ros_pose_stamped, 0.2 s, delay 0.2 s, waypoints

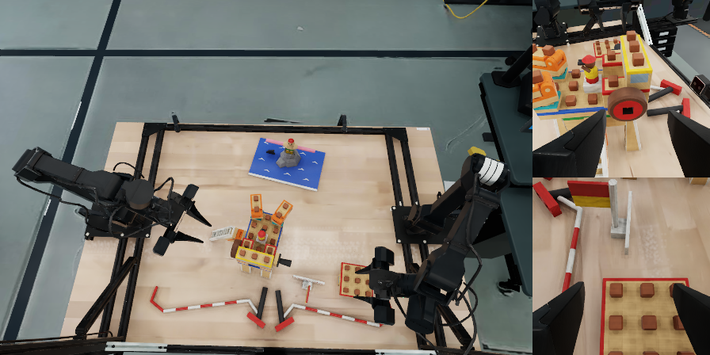R -197 -236 119, 9 69 -72, 99 -13 0, 58. L -93 184 236, -31 -86 -41, -94 34 0, 42. Camera -307 13 1034, 42 1 -91, 2 -100 0
right_pose: {position: {x: -0.1972, y: -0.2364, z: 0.1186}, orientation: {x: -0.697, y: -0.611, z: -0.284, w: 0.247}}
right_gripper: {position: 0.0582}
left_pose: {position: {x: -0.0932, y: 0.1838, z: 0.2363}, orientation: {x: 0.480, y: -0.687, z: 0.312, w: 0.447}}
left_gripper: {position: 0.0419}

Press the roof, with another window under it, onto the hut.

right_pose: {position: {x: -0.1966, y: -0.2417, z: 0.1094}, orientation: {x: -0.696, y: -0.611, z: -0.285, w: 0.247}}
right_gripper: {position: 0.0585}
left_pose: {position: {x: -0.0936, y: 0.1839, z: 0.2355}, orientation: {x: 0.480, y: -0.688, z: 0.311, w: 0.447}}
left_gripper: {position: 0.0427}
